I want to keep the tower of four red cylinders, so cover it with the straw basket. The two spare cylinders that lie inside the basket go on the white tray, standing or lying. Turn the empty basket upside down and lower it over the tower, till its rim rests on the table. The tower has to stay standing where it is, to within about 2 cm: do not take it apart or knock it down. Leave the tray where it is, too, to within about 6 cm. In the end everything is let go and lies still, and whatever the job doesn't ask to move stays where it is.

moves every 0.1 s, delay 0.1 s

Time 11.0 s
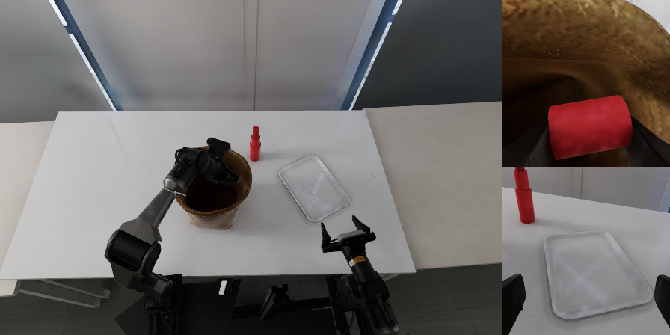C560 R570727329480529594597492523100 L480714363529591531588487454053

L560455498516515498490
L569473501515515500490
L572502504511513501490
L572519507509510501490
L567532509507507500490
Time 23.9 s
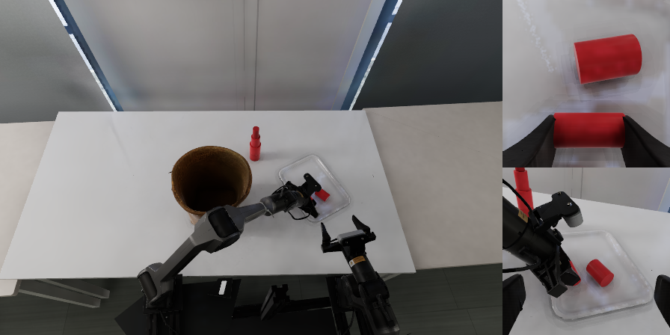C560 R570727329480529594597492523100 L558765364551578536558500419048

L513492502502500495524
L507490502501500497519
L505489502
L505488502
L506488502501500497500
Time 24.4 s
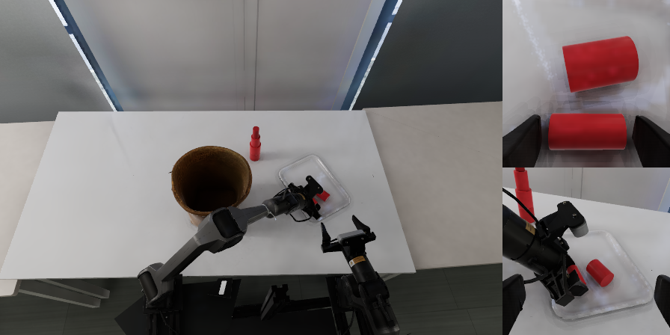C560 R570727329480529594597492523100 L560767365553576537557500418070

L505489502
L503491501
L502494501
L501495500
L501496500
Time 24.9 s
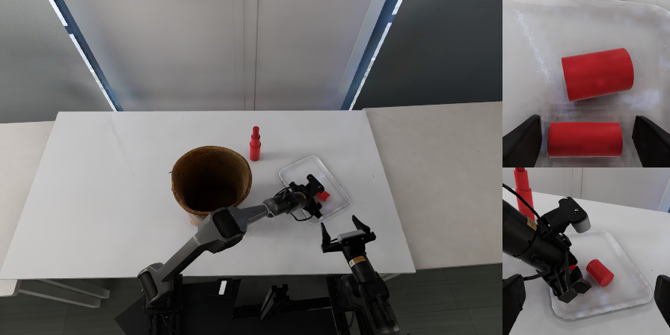C560 R570727329480529594597492523100 L562765365555575538557499418070

L500498500
hold
hold
hold
R496500500496499501500 L493489499498498501500
R493501500493498503500 L486478499496496501500
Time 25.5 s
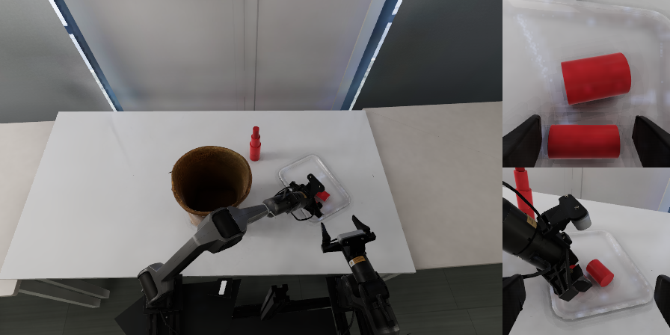C560 R570728329480529594597492523100 L562763365555574538557499418070

R488500500488496505500 L475464498493493501500
R484498501485495506500 L466457498491490502500
R480498503482495508500 L456450498490489503500
R478499505480496510500 L450446497490488503500
R476500508478499511494 L446444494491489504500
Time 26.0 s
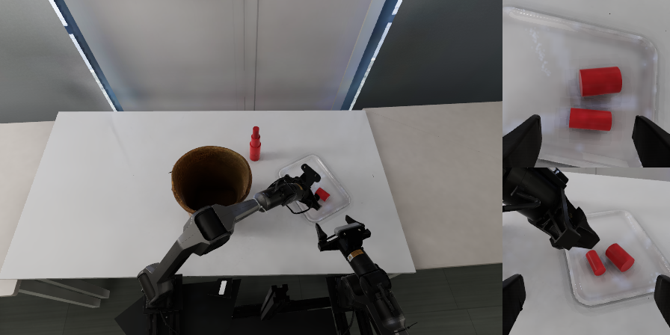C560 R564728329472547584596505529100 L551740363552576538565493425070

R476500511478500512494 L445445491493490504500
R475500513478502513485 L442448488494491504506
R475501515479503513488 L441449487496491504506
R474501516480504513483 L438452488496490503506
R474500517480505513488 L435455488495488502500
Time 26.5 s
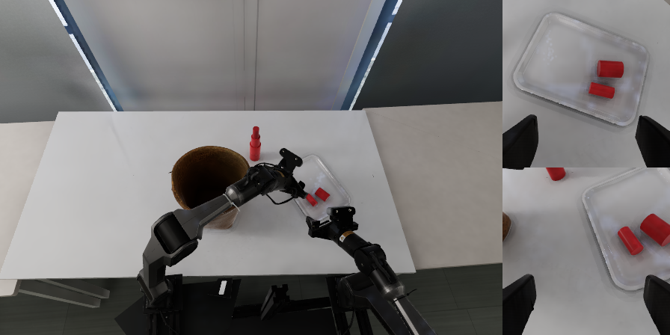C560 R554729334465566566593529520077 L531713358548578540574488434076

R473500518480506513482 L429462489492484500505
R472501519479506513487 L425468488489480499500
R472503519479507513482 L421478488485474496505
R471503519480507513487 L419485486481471493500
R471503520480507514482 L418491486479467490505
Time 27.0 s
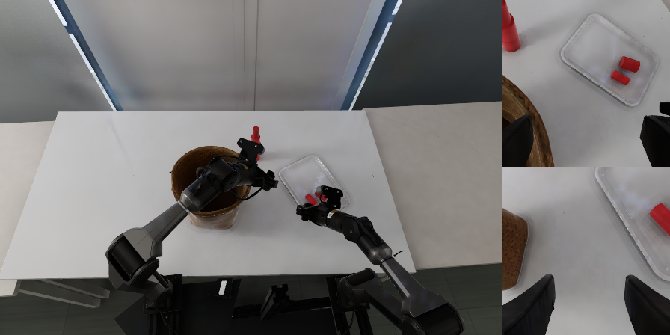C560 R543730342459577549588548500048 L501695353542579544588475460083

R471504520480507514487 L417495485479464489500
R471503520480507514482 L418499484479461487506
R471503520480507514487 L419501484480459486500
R473503520481507513482 L423505485481458484505
R473503520481507513488 L427508485483457484500
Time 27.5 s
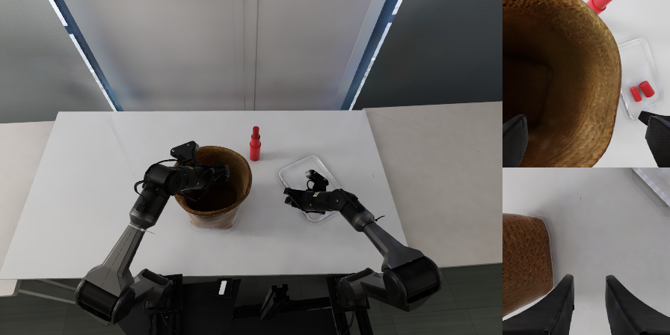C560 R532732349450580532579558479021 L470690347535581547588454513090

R474503519482506513489 L434513487484457482505
R475503519482506513493 L440517488485457481500
R476502517483505513492 L448524491485459479500
R477502517484505512500 L454528493485460476500
R477501516485504512500 L462534496484462473500
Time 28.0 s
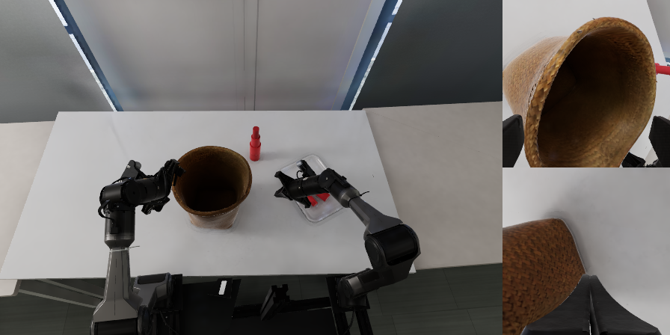C560 R521735358438577517565562456000 L442695343525580555541440569095

R478501516485504512500 L467538497484464470500
R477501516484504513500 L475544498482468466500
R476501517484504513500 L481550500480471463500
R474501519483503515500 L493561500476479460500
R472501521482503516500 L503570499474486458500
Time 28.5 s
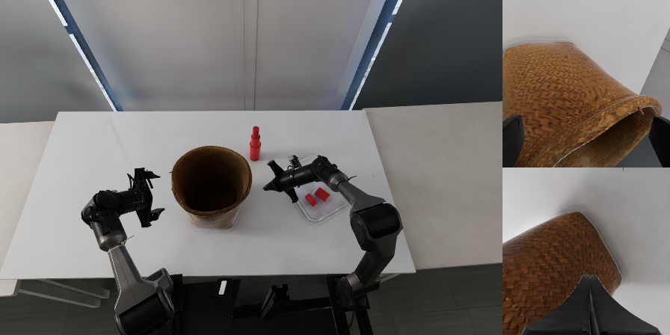C560 R512736364429570507553560441000 L431708343533578554484449584095

R474501519483503516500 L513568498475493461500
R477500517484502515500 L518562497477498464500
R482499513488501512500 L518547497483500472500
R485498511490501510500 L516537497486501477500
R491497506494501507500 L511521497491501486500
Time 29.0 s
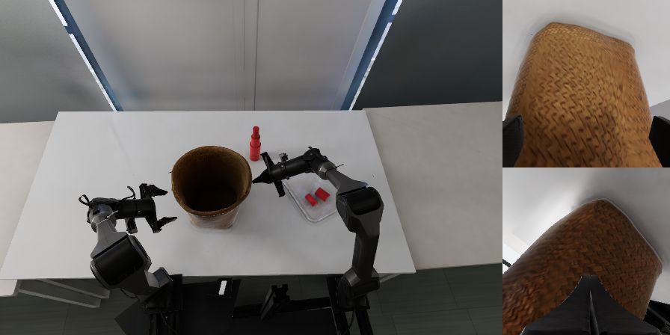C560 R502738372417556496540554426000 L435735344566567534459493591095

R495496503496500504500 L507510497495500492500
R498496501498499502500 L505504496497500495500
R499497500 L504503496498500496500
R499498499 L504503496498500496500
L504503496497501496500
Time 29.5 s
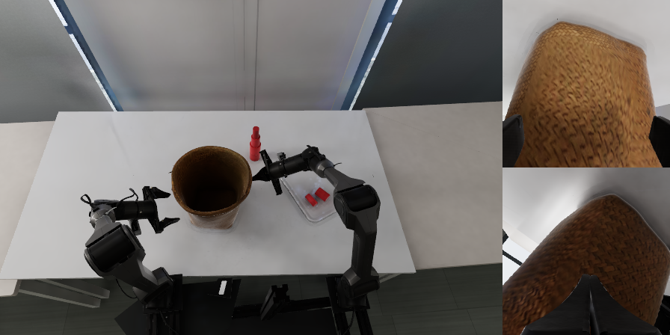C560 R501738373416554495538553424000 L436737344569565533459497591095

L504502496498501496500
L503500497499501497500
L503499497
L502498498
hold
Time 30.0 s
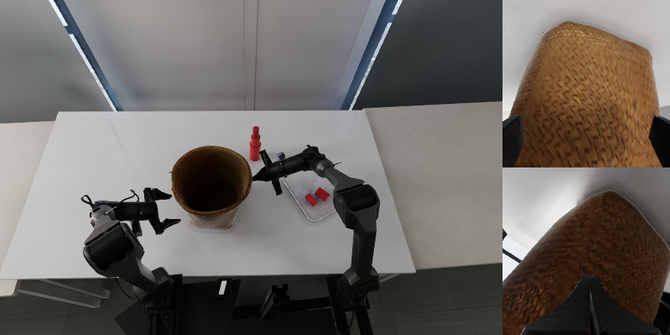C560 R501738372415553494538553424000 L437738343571563532460499591095

hold
hold
hold
hold
R491500497500501501500 L510501505
R482500494 L520501509
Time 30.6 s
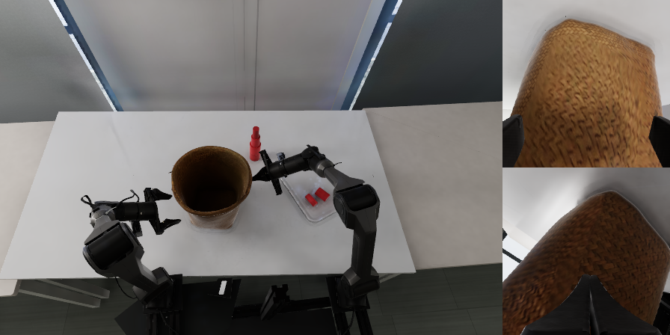C560 R501737372415553494538553424000 L437737343571562532460500592095

R476500491 L525501512499499500500
R473501489499501501500 L524502513
R473498480498498502500 L520498508500499500500
R474496474497494503500 L518495503500501498500
R475494469496492503500 L516492499500502496500
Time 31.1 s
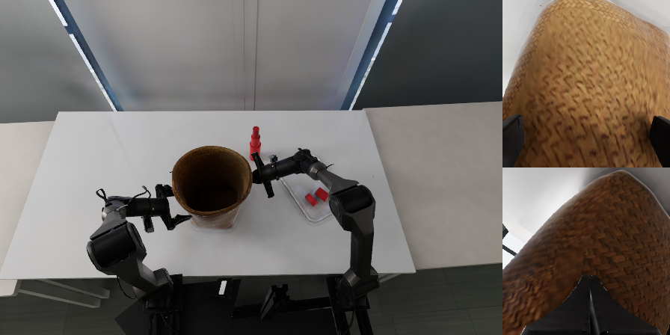C560 R493737369415552494537553424000 L446737346573561530460502592095

R472490461495489505500 L519490497500504494500
R473474463501487508500 L520476497507503495500
R474459465507485511500 L522462497514503496500
R477448468518481512500 L524451501525505497500
R479444470526478512500 L526446504533507498500
